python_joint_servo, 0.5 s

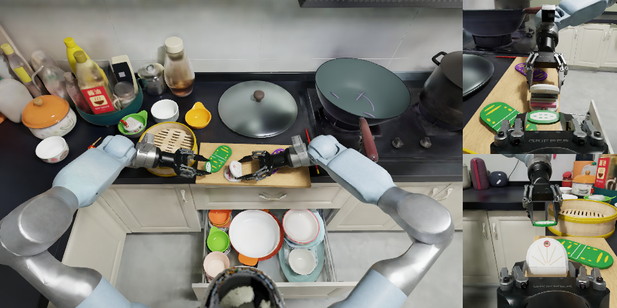R joints -121 -48 79 80 95 9 -59, 528 -10 50, -4 93 -36, 100 4 0, 66. L joints 94 56 -42 -86 -114 -18 64, 523 97 79, 10 -89 -45, -99 -11 0, 50. Camera 2 18 891, 58 0 -82, 0 -100 0
right.servo_j([-2.120, -0.842, 1.378, 1.400, 1.654, 0.156, -1.032])
right.gripper.move(0.066)
left.servo_j([1.648, 0.978, -0.729, -1.501, -1.983, -0.306, 1.111])
left.gripper.move(0.050)

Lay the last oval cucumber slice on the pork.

right.gripper.move(0.024)
left.servo_j([1.759, 1.087, -0.821, -1.480, -2.009, -0.338, 1.056])
left.gripper.move(0.008)
